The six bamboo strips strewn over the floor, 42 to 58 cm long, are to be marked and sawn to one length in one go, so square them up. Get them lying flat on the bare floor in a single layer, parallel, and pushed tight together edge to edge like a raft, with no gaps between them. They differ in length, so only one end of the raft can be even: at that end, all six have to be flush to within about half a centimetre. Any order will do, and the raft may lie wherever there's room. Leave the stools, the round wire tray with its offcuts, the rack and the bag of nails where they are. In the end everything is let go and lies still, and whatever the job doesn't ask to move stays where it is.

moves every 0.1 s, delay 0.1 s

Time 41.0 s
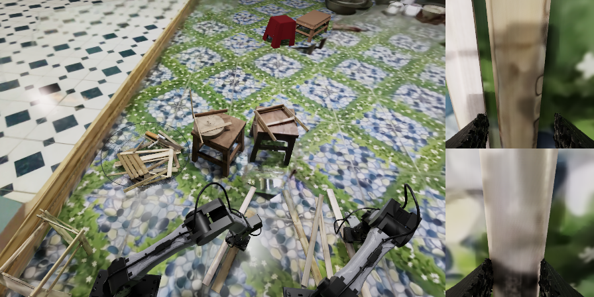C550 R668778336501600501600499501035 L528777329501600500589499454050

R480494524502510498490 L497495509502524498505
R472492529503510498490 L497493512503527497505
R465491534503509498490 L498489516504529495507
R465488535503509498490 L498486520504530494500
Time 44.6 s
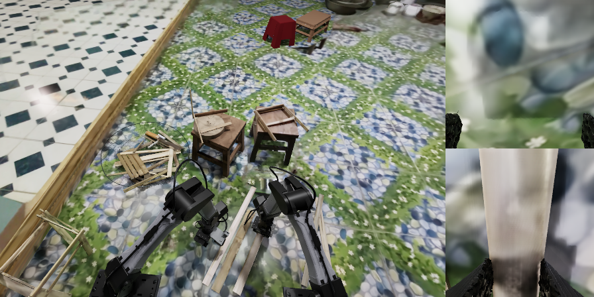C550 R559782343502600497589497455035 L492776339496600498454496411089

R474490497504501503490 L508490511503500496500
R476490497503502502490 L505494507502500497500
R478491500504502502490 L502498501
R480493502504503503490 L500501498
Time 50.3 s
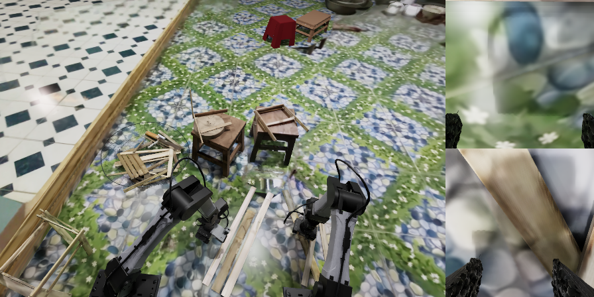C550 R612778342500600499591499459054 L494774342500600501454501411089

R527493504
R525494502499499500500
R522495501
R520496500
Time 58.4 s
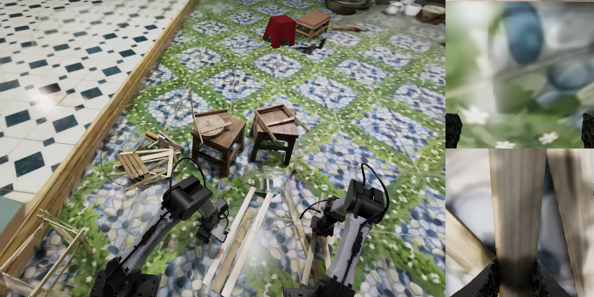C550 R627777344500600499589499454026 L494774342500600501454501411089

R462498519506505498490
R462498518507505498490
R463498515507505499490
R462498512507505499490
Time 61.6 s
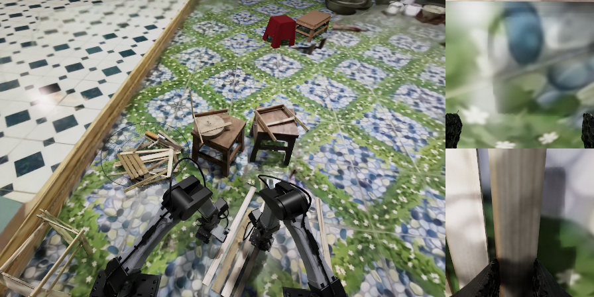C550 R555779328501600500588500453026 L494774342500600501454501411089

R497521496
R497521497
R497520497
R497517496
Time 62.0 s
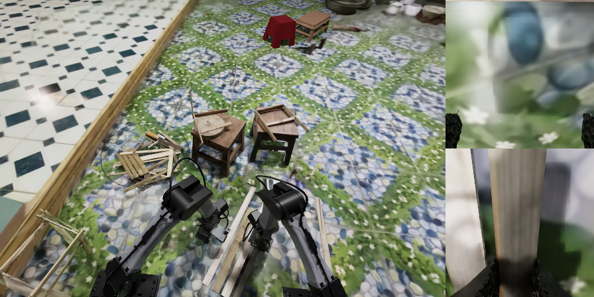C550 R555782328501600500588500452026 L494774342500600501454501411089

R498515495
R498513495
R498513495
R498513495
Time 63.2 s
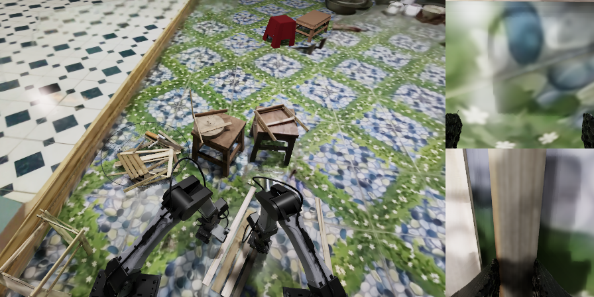C550 R554786328500600501588500453026 L494774342500600501454501411089

R501500498
R501500498
hold
R501500498
hold
R501500498499499500514
R501500499500499500508
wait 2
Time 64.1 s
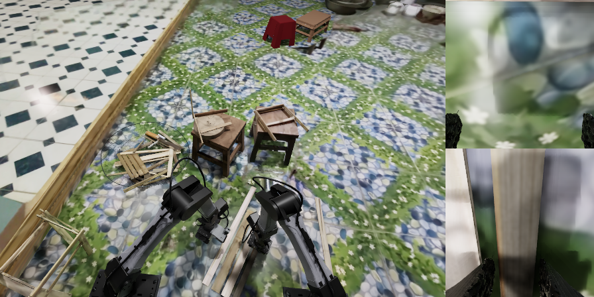C550 R554786328500600501588500453033 L494774342500600501454501411089

R500497500
R500495501
R499489503
R497483506
R496476508502499501500
R495470510
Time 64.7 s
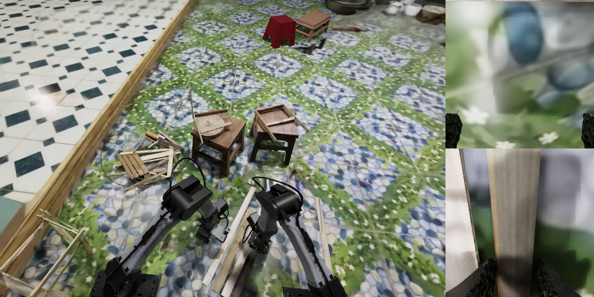C550 R554785327500600500588500453033 L494774342500600501454501411089

R504476512502492501500 L503501499498499502500
R515485512502484500500 L506502498496499503500
R528492510501478499507 L512504501496499504500
R538492513501476499507 L514507500496499504500
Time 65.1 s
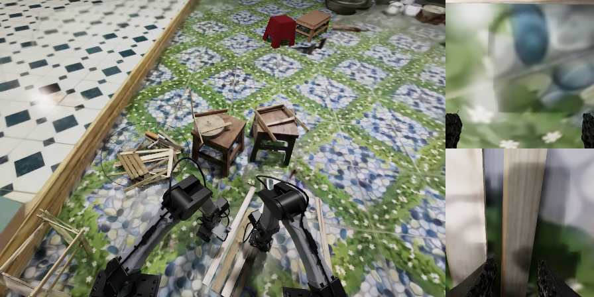C550 R557781328500600501592500462036 L497772345501600501455502411089

R541492515501477499508 L513511496495499504500
R540491518502477500505 L510511495495499504500
R539491518502478500507 L509511497496499503500
R540490518502478500505 L509510498497499503500
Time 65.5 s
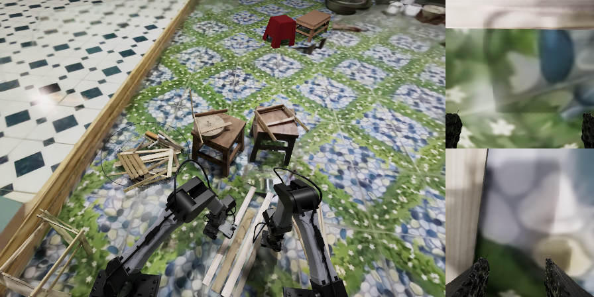C550 R572781329501600498598499478046 L503774347500600501455501411089

R540490517501479500507 L509509497497500502500
R541489516500479500505 L508509497497500502500
R541489515500480500507 L506509496497500502500
R541489517500481500500 L506509497497500502500
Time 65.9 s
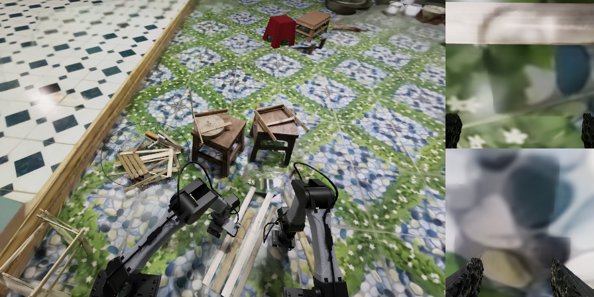C550 R583781330501600497600499492054 L507774349501600502454502411089

R538489518501484500506 L505510495497500502500
R536488518501486500500 L505509495497500502500
R533488517501488500500 L504509494497500503500
R531489517501490500500 L504509494497499503500
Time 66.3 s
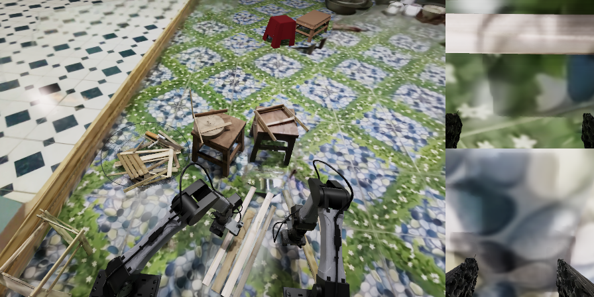C550 R596780332500600497600500505060 L511775350501600502454502411089

R528489517502492500500 L506510497498500502500
R526489516502493500500 L508510499498500501500
R523489514501494500506 L505509498
R521489514501495499506 L501508495
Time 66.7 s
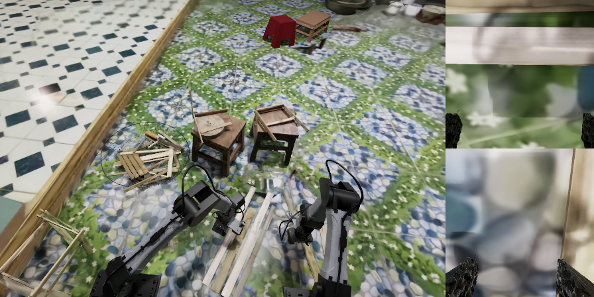C550 R603780335500600498600501510063 L514775352502600503454503411089

R519490514502496499500 L498508492497500502500
R517490512502497499500 L497508492497500502500
R517490511 L498508492497500502500
R517490511 L498508492
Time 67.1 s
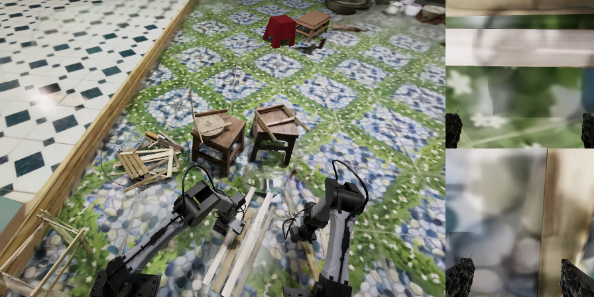C550 R607780336500600498599500513066 L514776352501600502454503411089

R516491512501497499500 L498507493
R516491511501497499500 L498504495
R515491510501496499500 L500501498
R515492507500497500500
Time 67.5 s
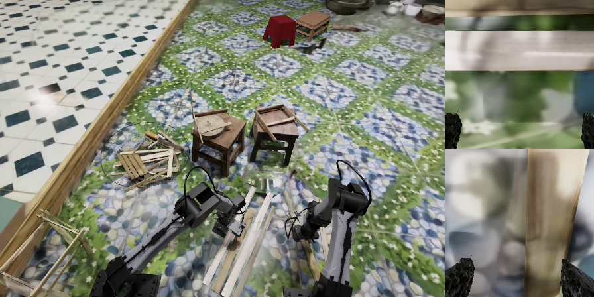C550 R610779338500600499599500515066 L513778350499600500453500411089

R515492508501498499505 L502499501
R515492509501499499505
R513492509
R511493508
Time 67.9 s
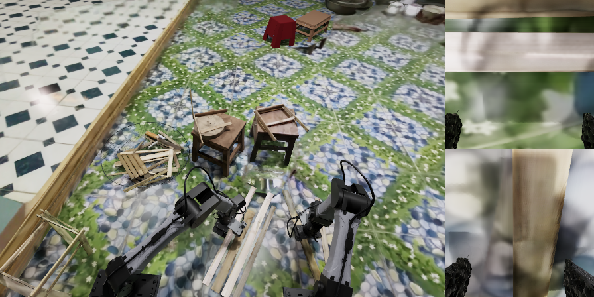C550 R612779339500600500599500516070 L514777350500600500454500411089

R509493506
R507494504
R507494504
R507494504
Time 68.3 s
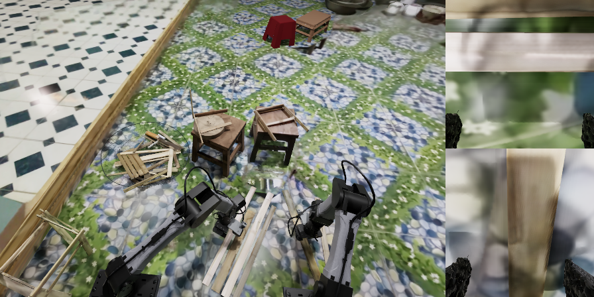C550 R613779340500600500599500516070 L514777350500600500454500411089

R507494504
R506494504
R505494504
R503495505
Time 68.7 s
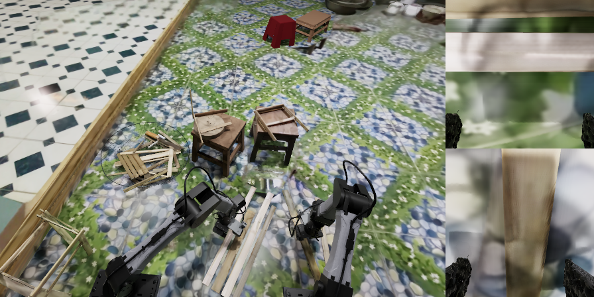C550 R614779340500600499599500516070 L514777350500600500454500411089

R503495506
R503495506
R502496505
R501498503
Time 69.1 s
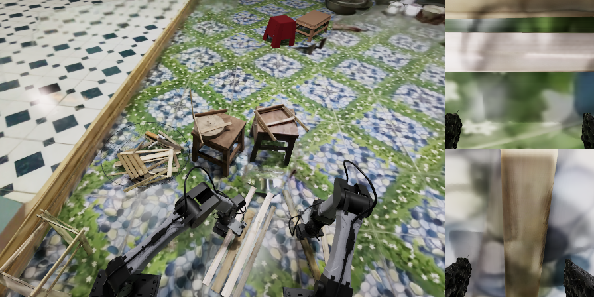C550 R615778341500600500599500516070 L514777350500600500454500411089

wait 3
R500505500
R501509500
R501513500501500500495
R500516498500500500495
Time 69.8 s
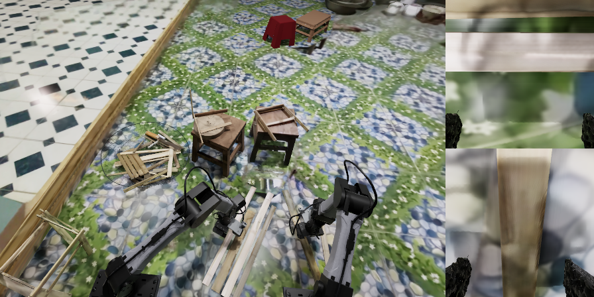C550 R615777342501600501599499516069 L514777350500600500454500411089

R498519494
R498522492
R497523491
R497523491
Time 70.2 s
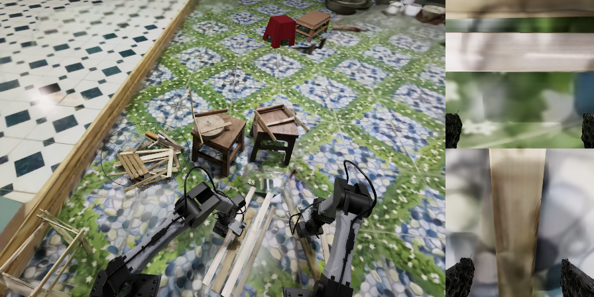C550 R616779343501600501599499516066 L514777350500600500454500411089

R497523492
R497523492
R497523492
R497522492
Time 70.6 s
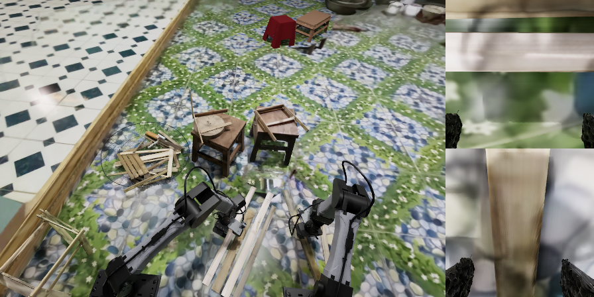C550 R616782343501600501599499516066 L514777350500600500454500411089

R497519492
R497517492
R497515491
R497515491
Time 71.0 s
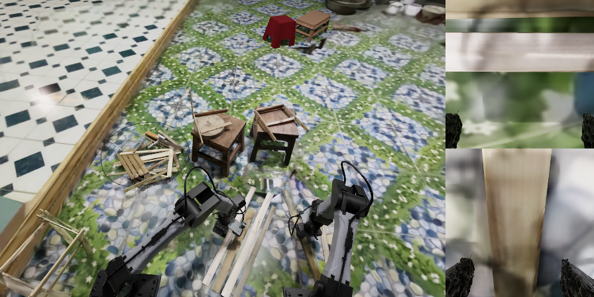C550 R616783343501600502599499516066 L514777350500600500454500411089

R497515491
R497515490
R497512491
R498506495
R500502499
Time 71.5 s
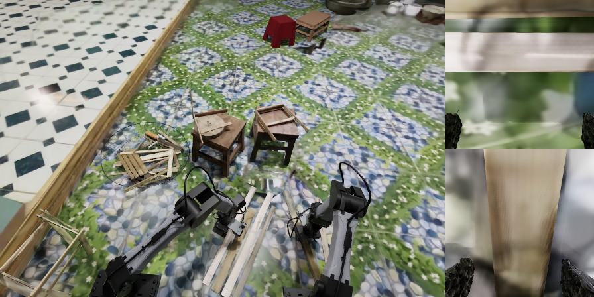C550 R615786341500600500599500516066 L514777350500600500454500411089

hold
hold
R499500498
R499500498
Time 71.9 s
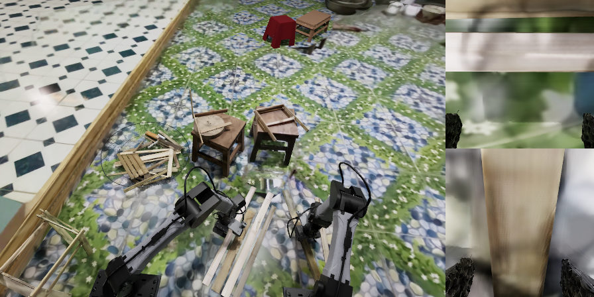C550 R615786342501600501599499516066 L514777350500600500454500411089

R499500498
R499500497
R499500498
R499500497
R499500498
R499500498499500500460
R499500498499500500460
R499500498499500500480
R499500498499500500488
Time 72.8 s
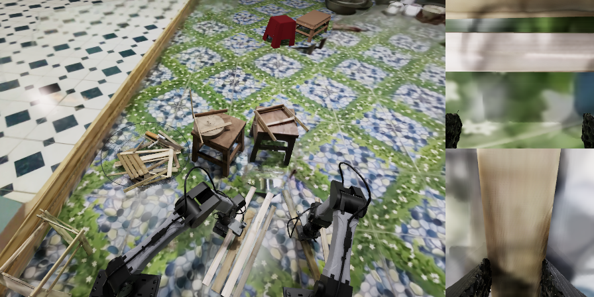C550 R615786342501600501599499516038 L514777350500600500454500411089

R499500498499500500488
R499500498499500501488
R499497499
R500495500500500500490
R501485504
R503476507501500500490
R501472503
R500469501500500500490
R502474506
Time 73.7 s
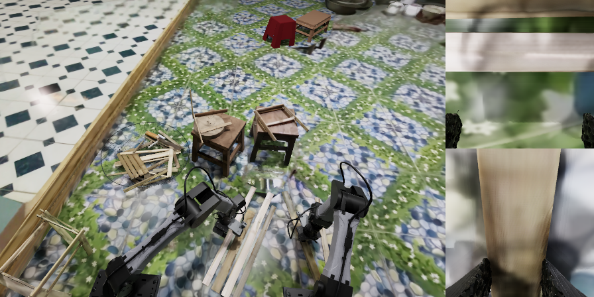C550 R614784339500600498599500516038 L514777350500600500454500411089

R504480511
R505485514504500499490
R505486514504500499490
R505486514504500499490
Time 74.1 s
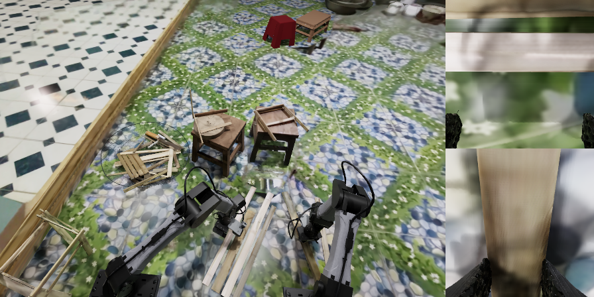C550 R614782337500600497599501516038 L514777350500600500454500411089

R505487513503500499490
R504491509
R502497504
hold
